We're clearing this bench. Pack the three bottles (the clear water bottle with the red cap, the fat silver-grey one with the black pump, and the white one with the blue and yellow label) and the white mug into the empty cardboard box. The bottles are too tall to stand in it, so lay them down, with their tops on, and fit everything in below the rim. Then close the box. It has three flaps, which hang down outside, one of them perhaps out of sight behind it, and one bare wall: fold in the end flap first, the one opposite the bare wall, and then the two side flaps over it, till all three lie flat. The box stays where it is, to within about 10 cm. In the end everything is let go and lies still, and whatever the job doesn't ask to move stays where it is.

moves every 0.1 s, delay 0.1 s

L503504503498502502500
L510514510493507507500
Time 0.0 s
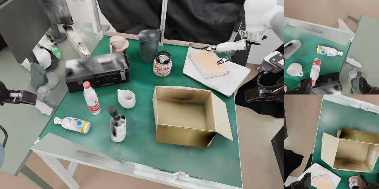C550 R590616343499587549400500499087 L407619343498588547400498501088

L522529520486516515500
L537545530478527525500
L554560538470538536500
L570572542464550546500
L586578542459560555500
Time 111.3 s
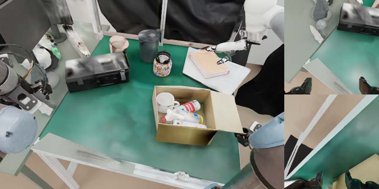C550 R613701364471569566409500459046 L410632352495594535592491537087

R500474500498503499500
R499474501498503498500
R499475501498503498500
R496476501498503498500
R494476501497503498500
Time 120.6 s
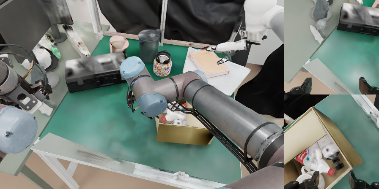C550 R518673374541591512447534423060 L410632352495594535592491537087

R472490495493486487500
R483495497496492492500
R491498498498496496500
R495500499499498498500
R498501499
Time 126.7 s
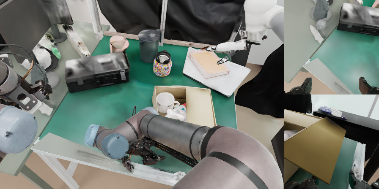C550 R523698338583555504515485402060 L410632352495594535592491537087

R500477492
R500476493
R500478494
R500478496
R501477498
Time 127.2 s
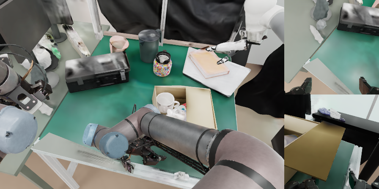C550 R523691335583555504515485402060 L410632352495594535592491537087

R501476500
R501475501
R501476502
R501477504
R502477507
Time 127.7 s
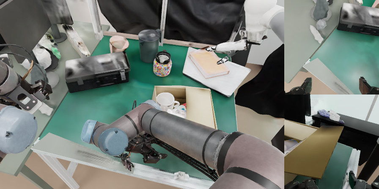C550 R523685335583555504515485402060 L410632352495594535592491537087

R502477509
R502476511
R502476512
R502478511
R501482514500500501460
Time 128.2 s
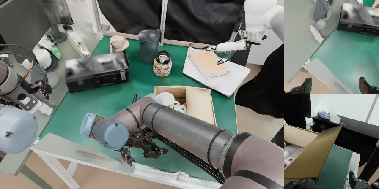C550 R524679337583555504515485402060 L410632352495594535592491537087

R499485517500500501460
R498488520500500501460
R497489522
R497491524500500500460
R498494519500500500463
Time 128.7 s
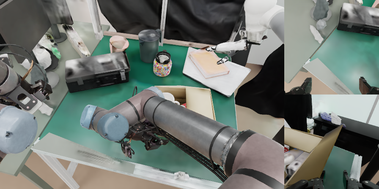C550 R523674342583556504515485402030 L410632352495594535592491537087

R498494520500500500478
R498494520500500500480
R498493522500500500483
R497493523500500500493
R497493524
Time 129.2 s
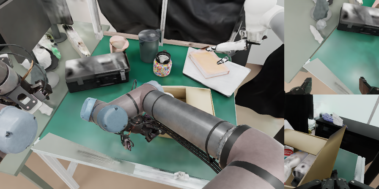C550 R523672349583556504515485402000 L410632352495594535592491537087

R498494519
R499494519
R501493520
R501492521
R502492523
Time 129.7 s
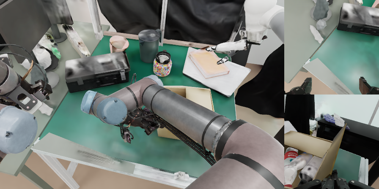C550 R523670354583556504515485402000 L410632352495594535592491537087

R502491524
R503491524
R502493519
R502496519
R502498520
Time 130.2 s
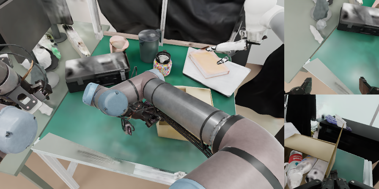C550 R523668360583556504515485402000 L410632352495594535592491537087

R503500522
R503500524
R503501525
R503501523
R502503523
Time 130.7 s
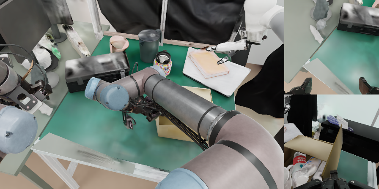C550 R524668366583556504515485402000 L410632352495594535592491537087

R502505523
R502507523
R502508524
R502508523
R502510522
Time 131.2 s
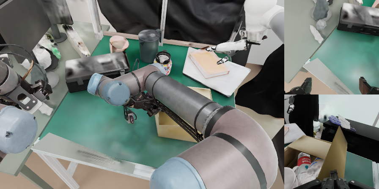C550 R525669373583556504515485402000 L410632352495594535592491537087

R501513521
R501515520
R501516520
R501516520
R501513516
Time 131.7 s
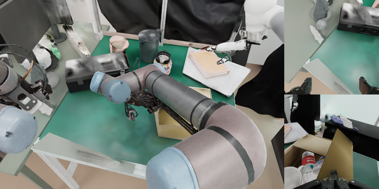C550 R526674379583556504515485402000 L410632352495594535592491537087

R501515514
R501517512
R501519511
R501520511
R501519510
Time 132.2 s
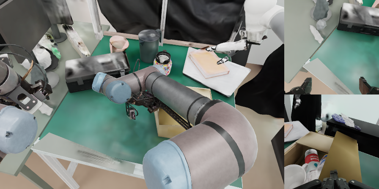C550 R526678383583556504515485402000 L410632352495594535592491537087

R501518509
R501515507
R501507505
R501499503
R501491502500500500540
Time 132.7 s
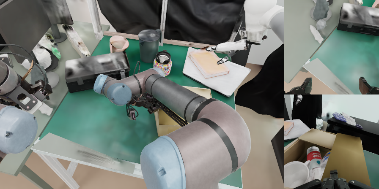C550 R526683385583556504515485402000 L410632352495594535592491537087

R500484502500500500540
R500479501500500500540
R500475501500500500540
R500476501500500500540
R500482501500500500537
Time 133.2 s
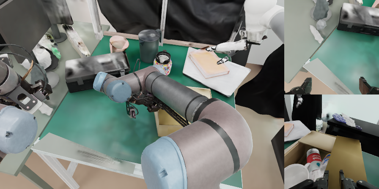C550 R526679385583556504515485402030 L410632352495594535592491537087

R500487501501500500522
R500492501501500500519
R500495501501500500516
R500496501501500500507
R500497501
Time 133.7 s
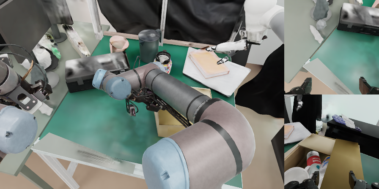C550 R526676385583556504515485402060 L410632352495594535592491537087

R500497501
hold
hold
hold
hold
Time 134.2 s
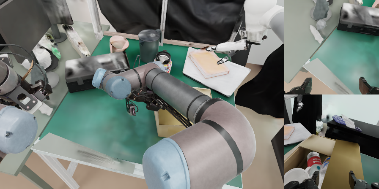C550 R526675386583556504515486402060 L410632352495594535592491537087

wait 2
R499501504501501501500
R494502514505505502500
R488504530512511505500
R482509547519518508500
R477512564526524511500
R474515576532530513500
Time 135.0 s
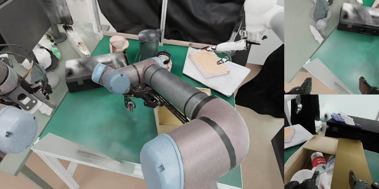C550 R523675394581559503505498400060 L410632352495594535592491537087

R474519585536534514500
R475522588538537514500
R478524586538539514500
R482526579536538514500
R487525569532535513500
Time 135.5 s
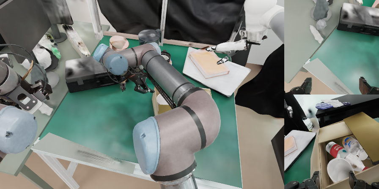C550 R517680417573568500472531409060 L410632352495594535592491537087

R491523556526530511500
R495519541519522508500
R497514526512515505500
R499510515507509503500
R500507508503505501500
